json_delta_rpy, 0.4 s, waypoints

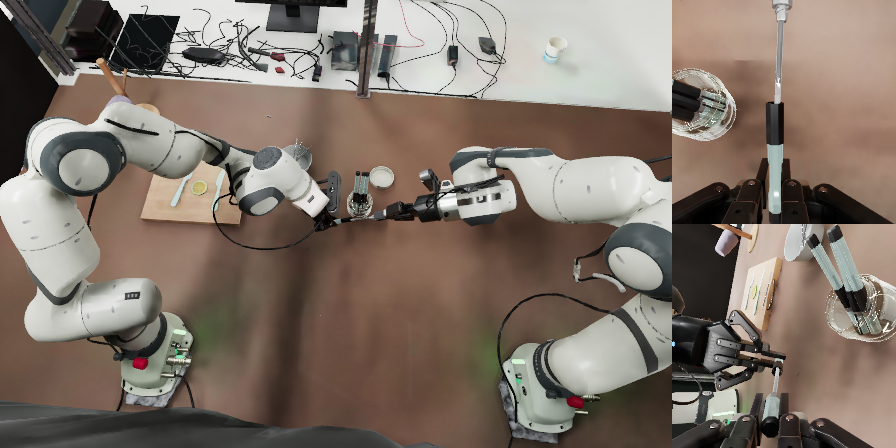R 363 -68 167, -1 89 -45, 23 -43 -87, 15. L 363 67 103, 1 -45 -89, -100 -3 1, 12. Camera -146 23 1168, 43 3 -90, 8 -100 1

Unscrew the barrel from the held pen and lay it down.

{"right": {"position": {"x": 0.0, "y": -0.4, "z": -0.3}, "grip": 0.00}, "left": {"position": {"x": -4.0, "y": 56.8, "z": -29.3}, "rotation": {"roll": 6.8, "pitch": 0.1, "yaw": -0.6}, "grip": 0.00}}
